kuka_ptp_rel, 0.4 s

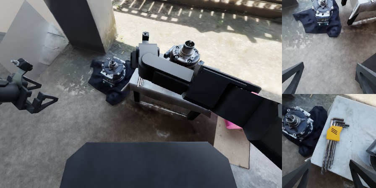R joints -47 5 69 -81 -40 -65 67, 625 10 347, 50 5 -87, 0 -100 -5, 70. L joints 27 -85 -60 110 69 -7 -26, 452 369 391, 47 -33 -82, -58 -82 0, 99. Torso joints 320. Base. Camera 220 24 783, 50 0 -87, 0 -100 0

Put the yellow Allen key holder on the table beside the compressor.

R: PTP_REL {A1 0.95, A2 0.34, A3 0.31, A4 -0.27, A5 0.23, A6 -0.01, A7 -0.10}
R: GRIP(72.1)
L: GRIP(99.6)
